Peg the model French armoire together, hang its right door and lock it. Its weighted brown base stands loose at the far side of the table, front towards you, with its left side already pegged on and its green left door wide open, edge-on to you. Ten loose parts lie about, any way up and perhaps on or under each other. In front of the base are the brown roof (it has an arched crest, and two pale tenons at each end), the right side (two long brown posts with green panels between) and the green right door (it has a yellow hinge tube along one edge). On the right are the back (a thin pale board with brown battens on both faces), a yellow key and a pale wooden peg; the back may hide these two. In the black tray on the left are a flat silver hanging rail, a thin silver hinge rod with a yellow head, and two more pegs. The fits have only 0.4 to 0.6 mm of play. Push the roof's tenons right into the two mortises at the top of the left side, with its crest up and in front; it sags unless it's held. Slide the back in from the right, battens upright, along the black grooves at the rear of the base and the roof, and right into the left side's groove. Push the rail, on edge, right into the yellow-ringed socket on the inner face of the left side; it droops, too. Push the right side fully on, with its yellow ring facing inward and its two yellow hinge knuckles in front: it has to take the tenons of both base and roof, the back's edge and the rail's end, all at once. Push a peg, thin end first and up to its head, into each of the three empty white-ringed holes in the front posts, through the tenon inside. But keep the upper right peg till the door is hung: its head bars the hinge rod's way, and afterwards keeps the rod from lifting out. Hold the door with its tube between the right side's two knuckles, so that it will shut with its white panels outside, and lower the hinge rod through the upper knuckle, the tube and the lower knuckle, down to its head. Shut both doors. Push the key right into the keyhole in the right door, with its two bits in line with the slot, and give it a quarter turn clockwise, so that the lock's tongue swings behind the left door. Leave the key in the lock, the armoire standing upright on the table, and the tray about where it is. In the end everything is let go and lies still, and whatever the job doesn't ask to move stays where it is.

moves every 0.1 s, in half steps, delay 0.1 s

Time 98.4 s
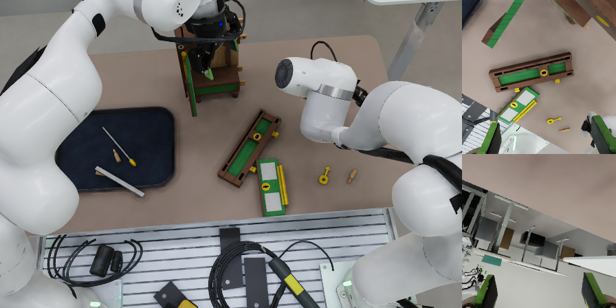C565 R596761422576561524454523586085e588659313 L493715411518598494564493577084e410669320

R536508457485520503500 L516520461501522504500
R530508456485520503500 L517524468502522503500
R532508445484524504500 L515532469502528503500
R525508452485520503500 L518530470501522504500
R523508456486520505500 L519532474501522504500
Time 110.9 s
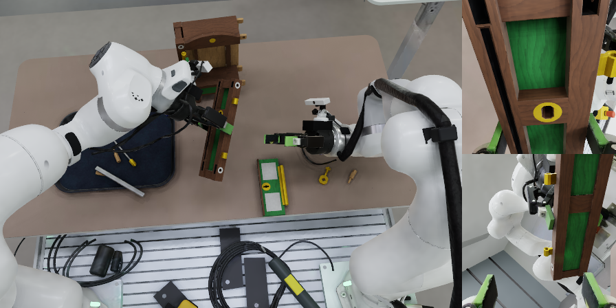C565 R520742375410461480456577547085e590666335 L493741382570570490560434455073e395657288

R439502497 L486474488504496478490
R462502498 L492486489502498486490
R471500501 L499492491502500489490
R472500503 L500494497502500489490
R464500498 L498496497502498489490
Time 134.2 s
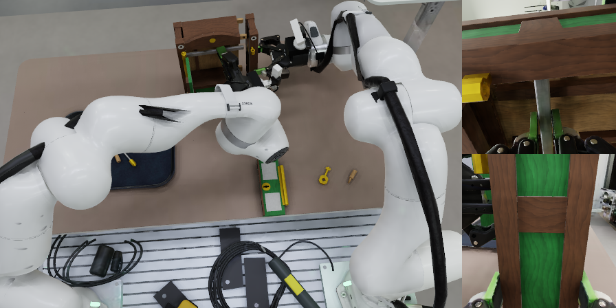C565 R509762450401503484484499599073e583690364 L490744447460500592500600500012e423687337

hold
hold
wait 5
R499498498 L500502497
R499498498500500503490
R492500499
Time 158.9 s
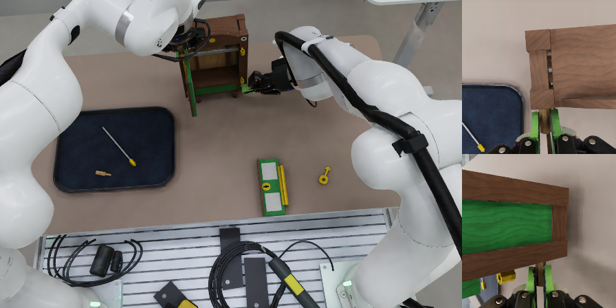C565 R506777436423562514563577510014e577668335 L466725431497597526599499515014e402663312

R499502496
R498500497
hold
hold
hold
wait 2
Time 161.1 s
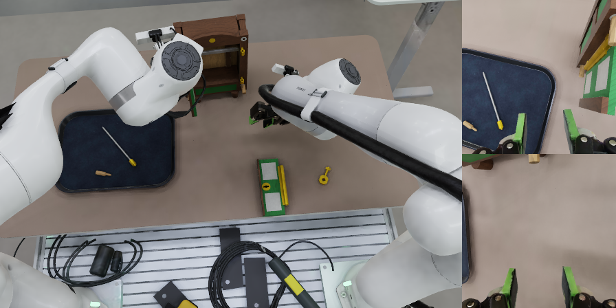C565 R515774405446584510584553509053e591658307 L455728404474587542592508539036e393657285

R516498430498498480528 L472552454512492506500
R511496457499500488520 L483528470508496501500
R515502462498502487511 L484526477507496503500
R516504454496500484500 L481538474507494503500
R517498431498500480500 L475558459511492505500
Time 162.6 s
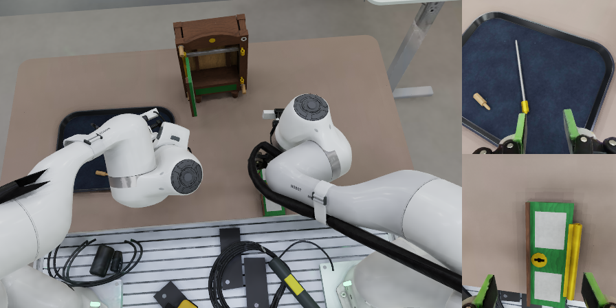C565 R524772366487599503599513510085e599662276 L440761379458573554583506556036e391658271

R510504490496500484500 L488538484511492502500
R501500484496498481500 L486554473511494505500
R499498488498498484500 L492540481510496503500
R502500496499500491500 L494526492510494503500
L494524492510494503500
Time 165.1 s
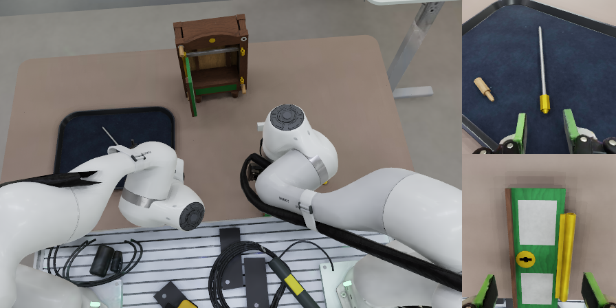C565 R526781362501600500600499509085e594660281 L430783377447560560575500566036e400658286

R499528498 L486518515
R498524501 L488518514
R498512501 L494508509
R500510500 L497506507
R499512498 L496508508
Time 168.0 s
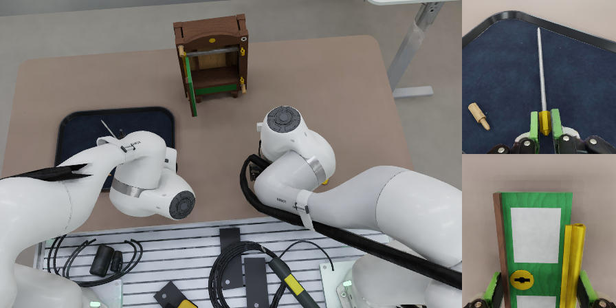C565 R528781365506600503599494509074e592660282 L427778383449560562578503562011e398658283

R528494542512504479490 L508462504485516506490
R520488542512502482490 L513456511489514505490
R520478542516502481490 L520446510487516507490
R522480548518504480490 L524430512487516507490
R515490531511502487490 L509458506492508503490
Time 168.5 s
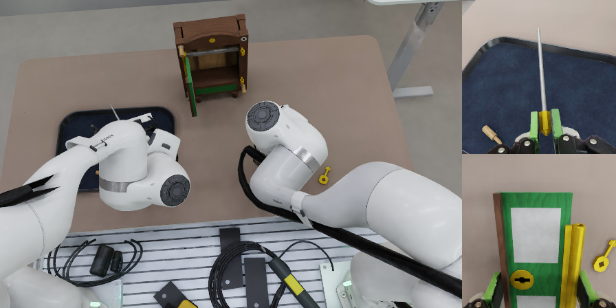C565 R535776375525596515597475504074e587660281 L431763386455564562587515547011e392658270

R512490533512500489490 L514466505495508504490
R513484542518502487490 L521456512492512506490
R518482556523502484490 L528432519489514505490
R507492534513500491490 L514460509492506503490
R505490534515500494490 L515468507495506504490
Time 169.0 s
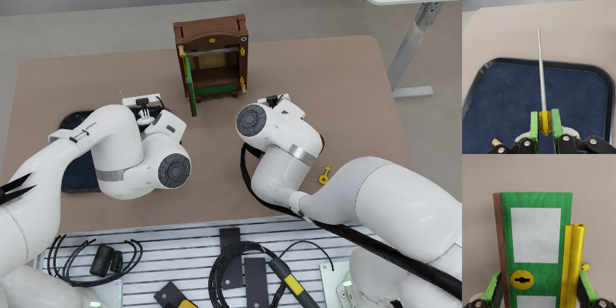C565 R539773385535590527593463499074e583660283 L436749389459566562590522537011e389659267

R507484544521500492490 L522456514492512506490
R513480555526500489490 L532432521492514506490
R507490534514500492490 L515460511494506502490
R502488533515500494490 L519470509495506504490
R499482543523498494490 L525460514492512506490
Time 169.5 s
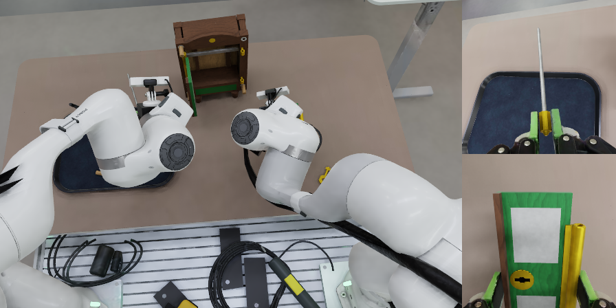C565 R541770394541582540590458494074e580661285 L441738392462568562592527528011e388659267

R501480553527498493490 L534434523492514506490
R502492533515500497490 L518462512494506502490
R496490532516498498490 L521470512494506502490
R492482540523496498490 L529460516494512505490
R492480547528494497490 L536436523494514505490
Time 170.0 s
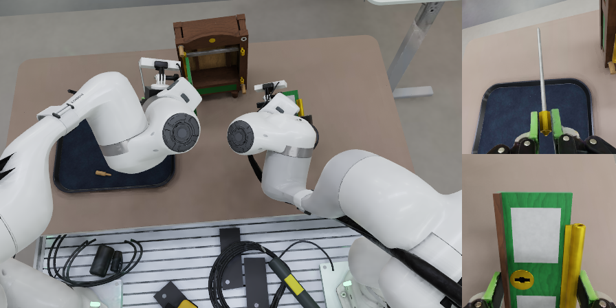C565 R540766404543572555589456488074e577661287 L447727397465570563593532516011e389658270

R497488530516496498490 L520466510495506504490
R493488527517496500490 L521472512495506504490
R487482534523496501490 L531460519494512505490
R484480543528492502490 L541438527492514506490
R491488529516496501490 L522466514492506503490
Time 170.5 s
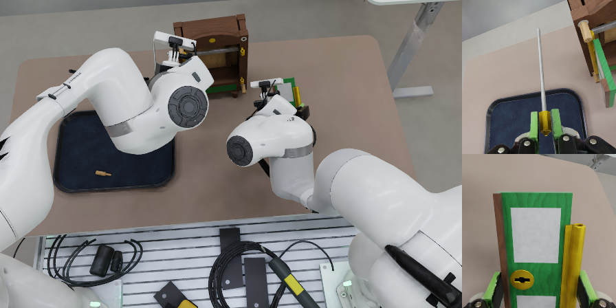C565 R538763413541559569589458484074e574661288 L455714402469571563593536505011e390658275

R488490524515494504490 L525472514495508504490
R478484528521492505490 L533460518494514505490
R476480535528490505490e492500516 L543442526494516505490
R489488523517496503490e499498516 L524470517495508504490
R482488520515494504490 L526474516495508504490
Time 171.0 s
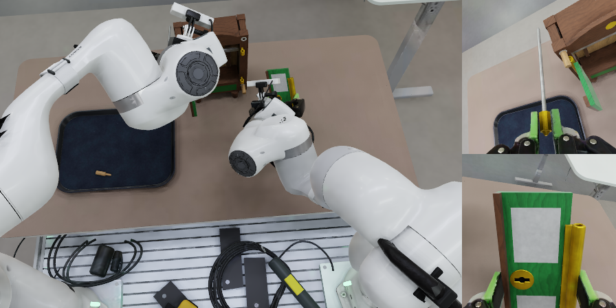C565 R535760419535548581591463482073e571662289 L462703407473573562591540493011e394657283

R475484523519490506490 L536462519494514505490
R468482528525486507490 L547444528492516506490
R483490517514492505490 L527472517495508504490
R477490516513492508490 L530476518495510504490
R467484516519490509490 L541466522495516506490
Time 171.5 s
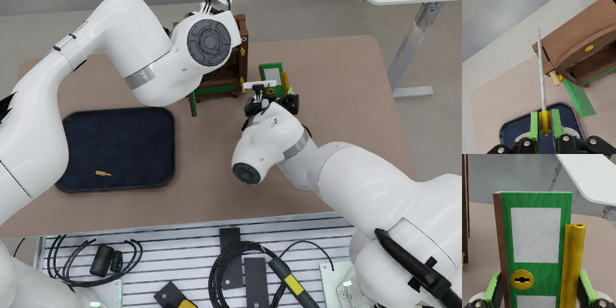C565 R529757423527538589594469485074e570662292 L470695412476575562588543482011e398658291

R462484520523486511490 L551450533492518506490
R481492514513492508490 L530476521494510505490
R475490513513490508490 L531478519495512504490
R463486510517486510490 L544472523495520506490
R455486510520482510490 L553462533493522507490
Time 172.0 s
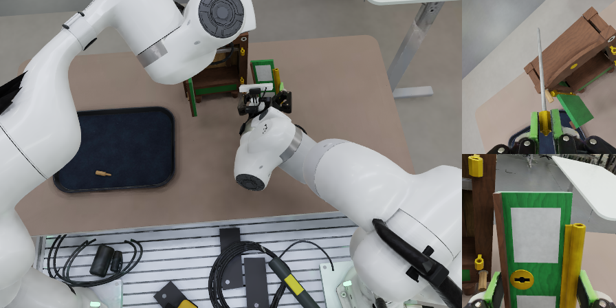C565 R522755426515526595597478490074e569662296 L480687418481577561582546467011e404660300

R455488510519482513490 L551472537493524510490
R445488510520478518490 L557474535493526510490
R456490507517482513490 L542480524495518506490
R455492503515480514490 L539490526495522506490
R438490496517474517490 L545492529494532509490
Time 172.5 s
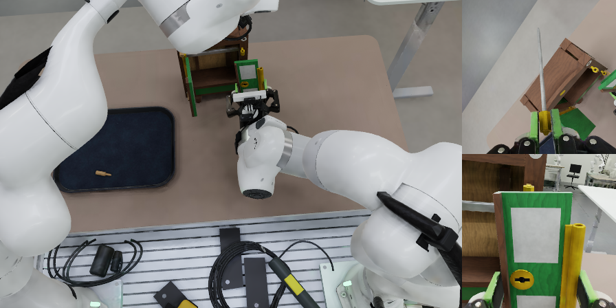C565 R510753427497512599599490505074e573662307 L493681427488579560569550448011e414667314

R435490510517474517490 L545500529493534510490
R456494532511482515490 L536508523491530509490
R475500530506488508490e547524592 L520502510496518505490
R481492508505494504490 L512502506498522504490
R489488491 L514512505497532510490
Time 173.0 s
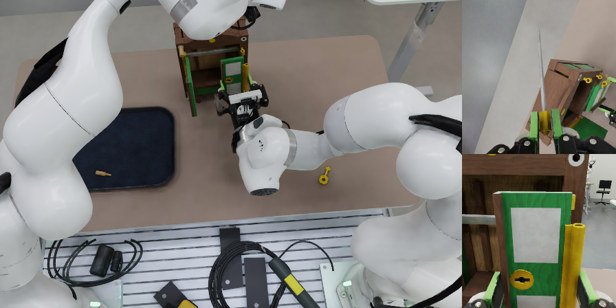C565 R499753431480501598598499520074e589665333 L501681432497581559549553430011e419673322

R500496500 L506512505497558530490
R504498505 L500502500499578553490
R500498503e517506517 L499494496500582559490
R497498502e521508522 L499496498500582559490
L500500503499584557490
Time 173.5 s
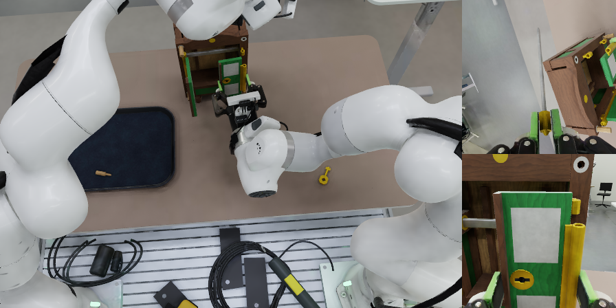C565 R498752430480500598598500520074e588665332 L503683433500581558476556421011e418673322

L500500503500584559490
R498496497 L501498502500584559490
L502500499500584559490
Re520508518 L498500501500584559490
Re522508521 L498496501500584559490
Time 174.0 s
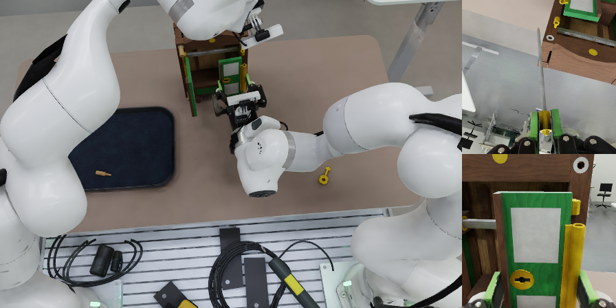C565 R498752430480500598598500520074e589666334 L503683433500582558405519474011e417673323

L503506508499546533490
L505512511499510506490
R497496500 L509516513
L509510509
L503508508
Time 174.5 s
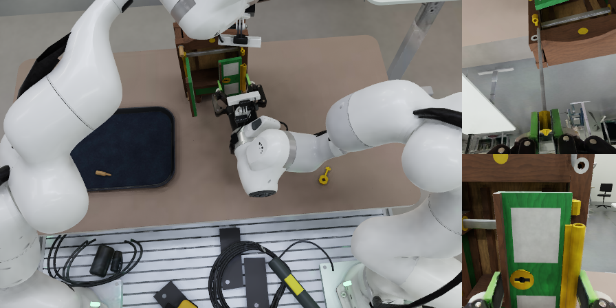C565 R498751430480500598598500520074e591667337 L504686435501582558400500502011e418674325

Re514506512 L507510510
Re515506514 L507510510
L506506508
L502500503
hold
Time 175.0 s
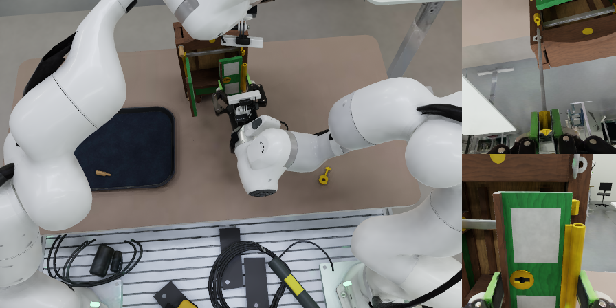C565 R498752431480500598598500520074e593667338 L505688437501582558400500502011e419676326

hold
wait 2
R498500514
R496502525500502500490
R496504525
R494504516
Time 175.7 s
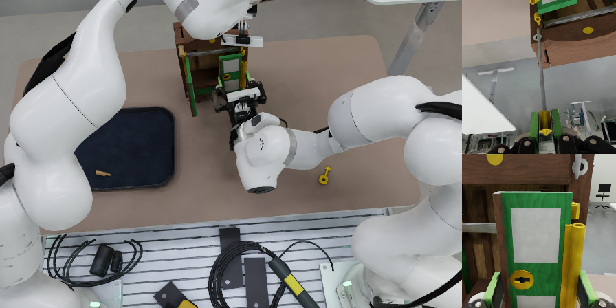C565 R498751433480500598598500520074e593668340 L505688437501582558400500502011e419676326

R498500514
R496500515
R497504512
R495504511
R495504511
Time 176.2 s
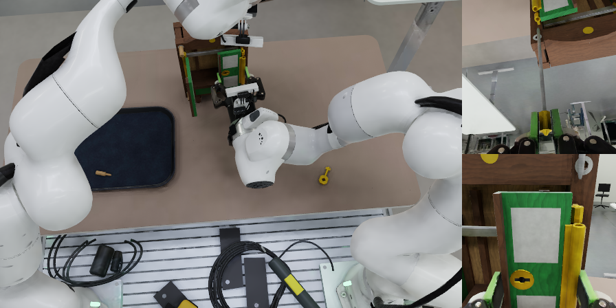C565 R497751436481500598598500519074e593670342 L505688437501582558400500502011e419676326

R496502515e494500502
R497502517e493500500
R498500511
hold
hold
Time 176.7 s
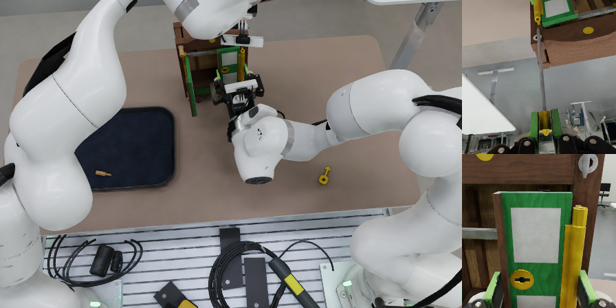C565 R497751439481500598598500519074e592670343 L505688437501582558400500502011e419676326

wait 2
L501514502498502501490
L501526502
L501526502501502502490
L500516500
L498510497
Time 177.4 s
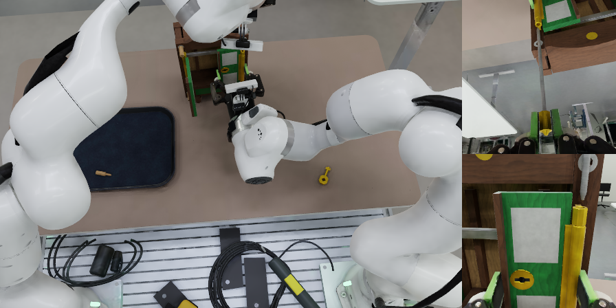C565 R497752439481500598598500519074e592670343 L505692438501582557400499503011e418675326

L499512498
L500512500
L499508498
L499508498
L498512501
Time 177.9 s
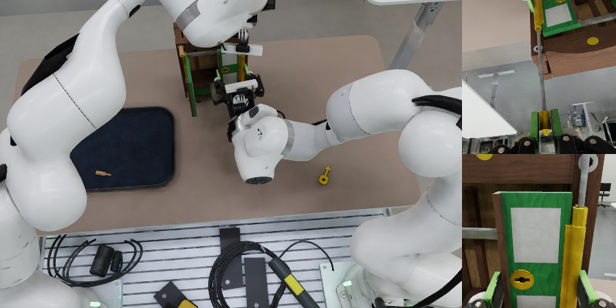C565 R497752439481500598598500519074e592670343 L505695437501582557400499503011e416674325

L498512501
L498506501
hold
hold
hold
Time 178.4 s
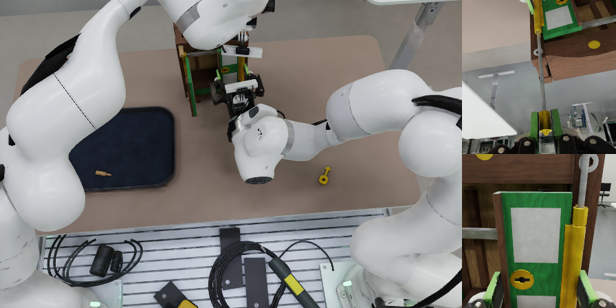C565 R497752439481500598598500519074e592670343 L505696437501582557400499503011e416674325

L499504498
L500508500
L500510500
L500512500
L500520500
L500530500
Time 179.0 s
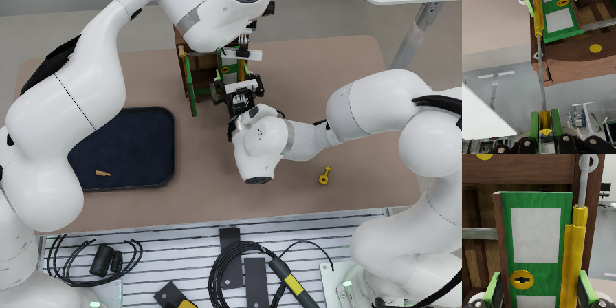C565 R497752439481500598598500519074e592670343 L505699437501582558400499503011e415673324

L500550500
L500566500
L499574498
L498568501
L498536501
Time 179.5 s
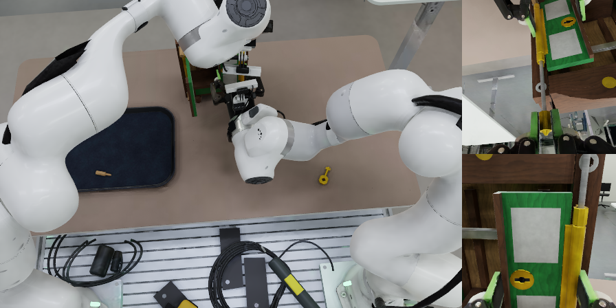C565 R497752439481500598598500519074e592670343 L505714437501582557400499503011e413672324

L500530500
L499530498
L500540500
L498524501
L498514501
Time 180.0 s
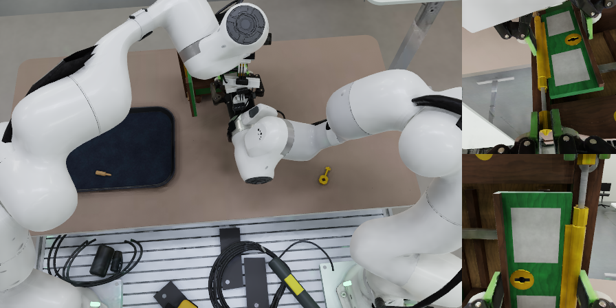C565 R497752439481500598598500519074e592670343 L505724437501582557400499503011e412671324

L500516500
L500514500
L500510500
L500508503
L500512503
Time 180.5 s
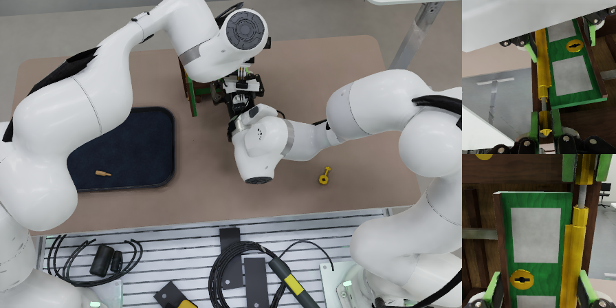C565 R497752439480500598598500520074e592670343 L505727437501582557400499503011e412672324

L501516502
L500510500
L500508500
L500508500
L500508500
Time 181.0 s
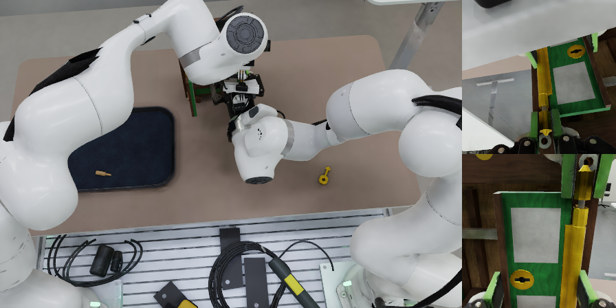C565 R497752439481500598598500519074e592670343 L505729437501582557400499503011e412672324

L501504502
hold
hold
hold
R500500500500500500514 L501500502500500500514
R500500500500500500512 L501500502500500500511
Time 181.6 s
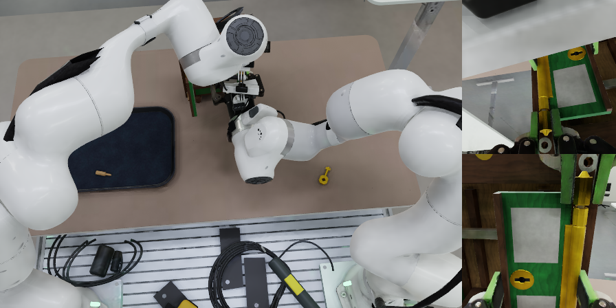C565 R497752439481500598598500519074e592670343 L505730437501582558400499503011e412672324

R500500500499500498512 L500500500500500500510
R500500500497500500506
hold
hold
hold
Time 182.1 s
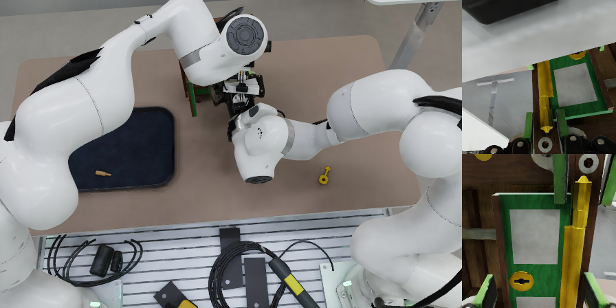C565 R497751439481501598598500519085e593670343 L505730437501582558400499503021e412672324

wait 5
L501484484
L501468470
L491458457495494494500
L482462458491488484500
R503500480 L459478468486484478500
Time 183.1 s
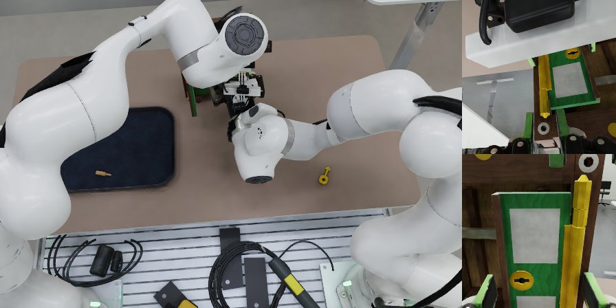C565 R497752439481501598598500519085e592670342 L505723431502583556400503499021e410668319

R506500461 L443488469485484476500
R508500463 L456496477491490484500
R508498477493502500500 L458500479493492487513
R508502487484502502500 L452508475489488485513
R507500483480500500500 L431504476490488483511
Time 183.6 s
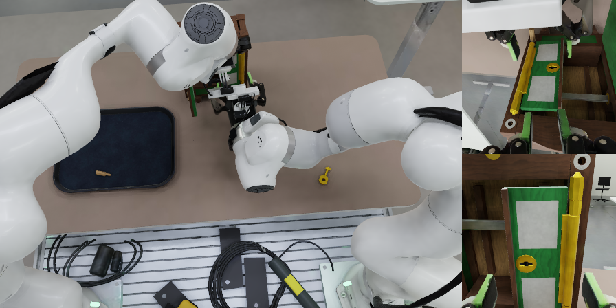C565 R498752432481505598598501519085e592667336 L492721424509587548403518485029e403662308

R505498486489500498500 L458500483495494489500
R506500491487500499500 L466506480494494492500
R507504490480500500500 L454510481490490490500
R509502489474500499500 L429510477491488487500
R506496495486500501500 L457504482496494491500
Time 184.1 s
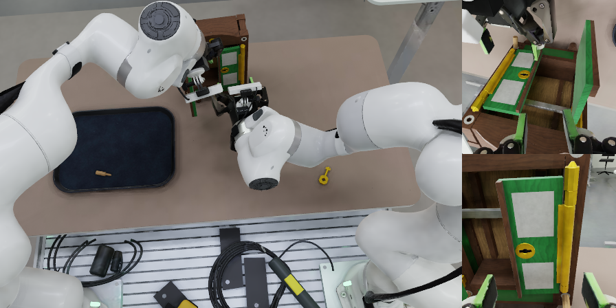C565 R499753429481521596598504519085e596664331 L478722419514589543407527473035e399659296

R507500493486502501500 L466510480494496492500
R509504486480502500500 L454512481493492490500
R513500483474502499500 L431512476492490489500
R511496495486500501500 L460506479495494494500
R510500490487500499463 L467512482493496493500
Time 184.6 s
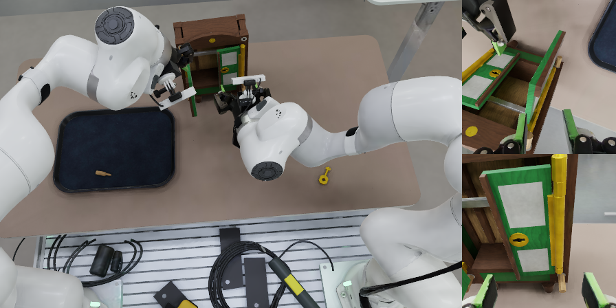C565 R502754426482538591598508516085e607666333 L464724414518590539412533465035e395657284

R513506483482502498463 L456516483491492491500
R519504482474502499466 L432518475492490489500
R514500492483502500475 L460508479495496494500
R516502488486502501484 L469512481495496494500
R519506479481504501492 L457520482491492491500
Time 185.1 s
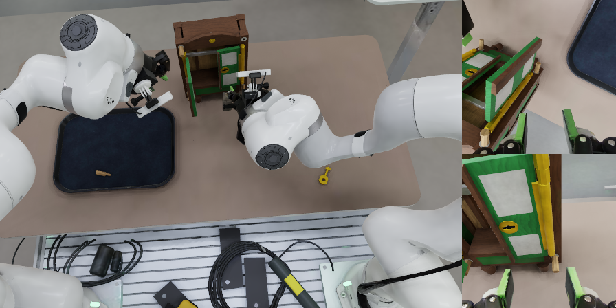C565 R505755422484552584599511513052e616669334 L452727409522591534417536456035e392657276

R527506476476502500500 L436524472490490490500
R521502488484500499500 L462510478494494495500
R522504482486502501500 L469512481494494495500
R526508471481506501500 L458522479491492491500
R540508466476506500500 L436528472490490490500
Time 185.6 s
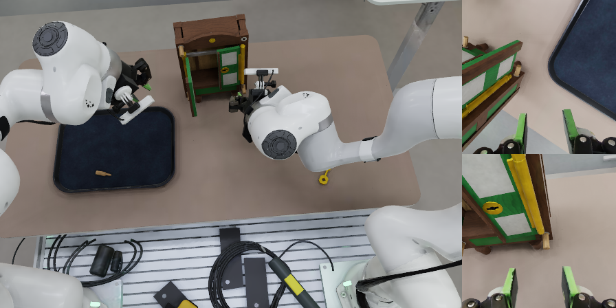C565 R510757417485565574599514508048e624671333 L440732404525592529424538447035e389658271

R529504482484502499500 L462514481494494495500
R530506476487502499500 L470514482495494496500
R538512463481506501500 L459524480491492494500
R552512453476506500500 L440534472489490491500
R536504474486502501500 L464518481494494495500
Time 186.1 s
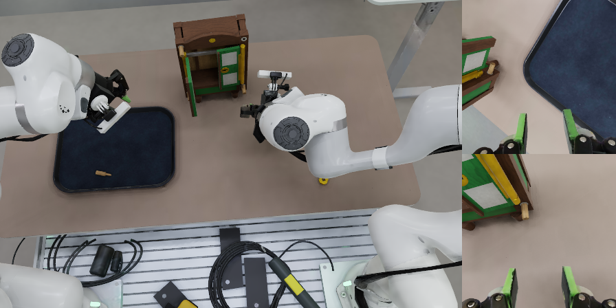C565 R519760409488578562599515500048e634676331 L427739398529593524432538437035e387659266

R535508473488504501500 L470518482494494495500
R541514461486508501500 L461528476490490493500
R557514449481508501500 L442538470487488492500
R538506470488504501500 L467520482494494495500
R535506470490504500500 L474520484492494496500
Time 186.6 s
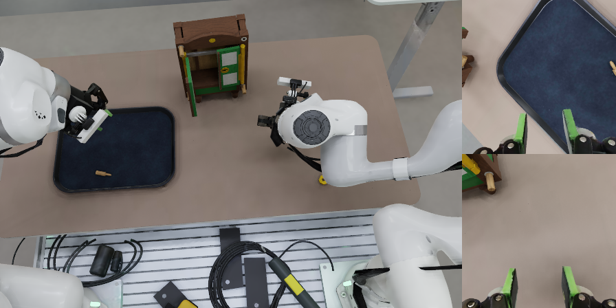C565 R529764399490586551598516492048e646683326 L415746391533593518440536429035e385660263

R539510462487506499500 L464532477487488492500
R555514450484508502500 L447546471486486491500
R541508471490504503500e538526463 L469526485494494495500
R535508470490504500500e529520465 L477524485492492496500
R539510462487508499500 L470532479485486493500
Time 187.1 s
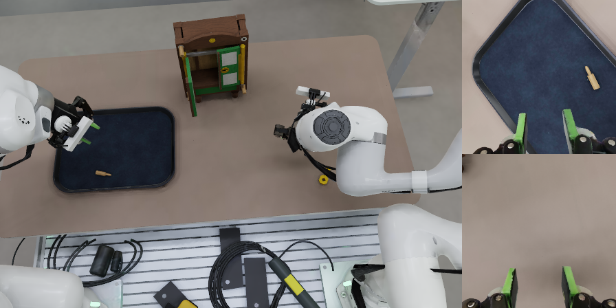C565 R539767390492591541598516485048e656690319 L407753386537592513449532420035e384660263

R554514451486508501500 L456548473481486491500
R539506469491504501500 L473530487491494494500
R538508470490506500500 L483524490490492497500
R539510462484510499500 L484530484486486495500
R546510457483510500500 L476538480484488494500
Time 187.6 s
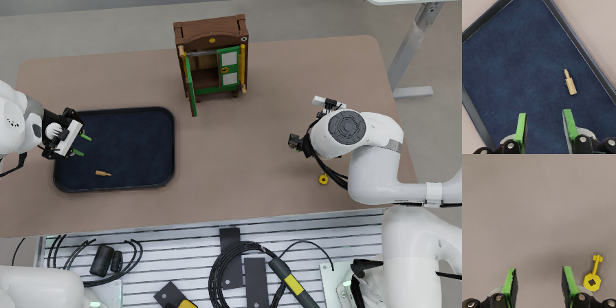C565 R550770380495595530596513475048e662696310 L399762381541591506460524411035e383659265

R538506470491506501500 L483526490489492495500
R530506476490506500500 L491518494489492495500
R522506476486506498500 L493518493488490497500
R520502480487506499500e510522500 L491520494488492497500
R517500486490504500500e513524501 L493514497490494497500
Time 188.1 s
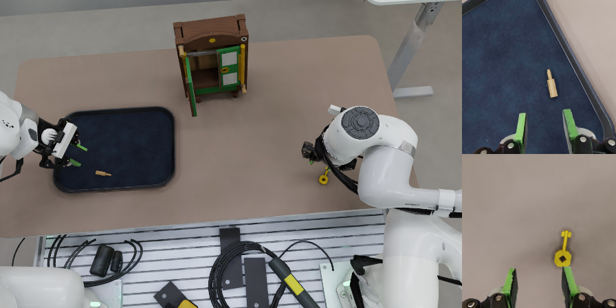C565 R558773373497598518594509467048e666702303 L396769377545589499470514406035e383658271

R515504487493504500500 L496510498493494497500
R513504491493504500500 L496508498494496499500
R506500495 L497504500
R508500494489504498500 L497508500490494497500
R509500491483506497500 L500512500485488496500
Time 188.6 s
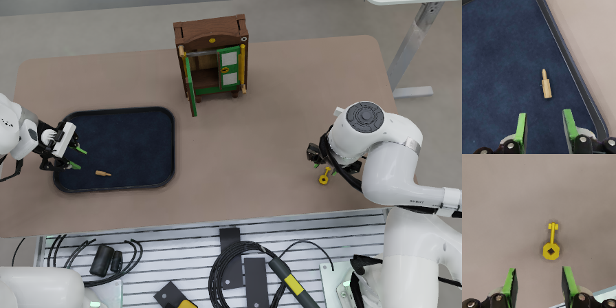C565 R561774370498599511592507462048e667704303 L395772376547588496475509404035e383658274

R510500493479508495500 L500514500482488496500
R505500496485506496500 L501508502488492497500
R502500499494502499500e501504519 L498500501496496498500
Re506512508
hold
